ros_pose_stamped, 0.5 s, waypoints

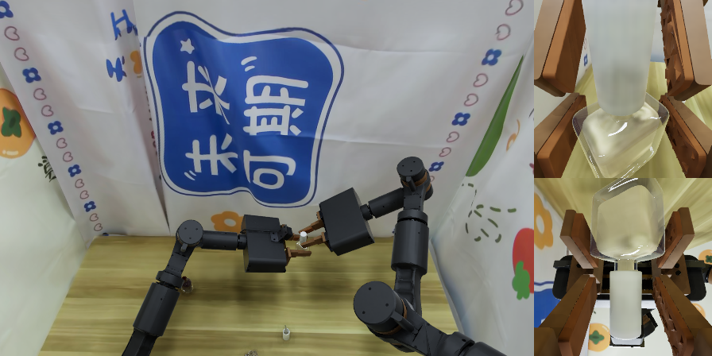R 562 -88 187, -6 87 -50, -100 -7 0, 29. L 561 -85 158, 11 -96 -26, -99 -12 0, 37. Camera 12 -12 887, 74 2 -68, 0 -100 -2
right_pose: {position: {x: 0.5616, y: -0.0877, z: 0.1874}, orientation: {x: -0.633, y: 0.589, z: 0.367, w: 0.342}}
right_gripper: {position: 0.0292}
left_pose: {position: {x: 0.5606, y: -0.0847, z: 0.1583}, orientation: {x: 0.595, y: -0.527, z: 0.453, w: 0.404}}
left_gripper: {position: 0.0371}

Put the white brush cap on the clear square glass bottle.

right_pose: {position: {x: 0.5614, y: -0.0852, z: 0.1944}, orientation: {x: -0.729, y: 0.643, z: 0.173, w: 0.157}}
right_gripper: {position: 0.0288}
left_pose: {position: {x: 0.5605, y: -0.0847, z: 0.1582}, orientation: {x: 0.594, y: -0.527, z: 0.453, w: 0.404}}
left_gripper: {position: 0.0000}
